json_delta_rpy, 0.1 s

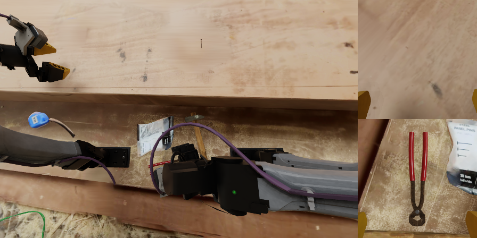R -24 -1 146, -11 39 -91, 96 26 0, 92. L 337 418 194, 39 -51 -77, -79 -62 1, 93. Camera 59 -3 616, 17 1 -98, 1 -100 -1

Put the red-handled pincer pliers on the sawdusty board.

{"done": true}
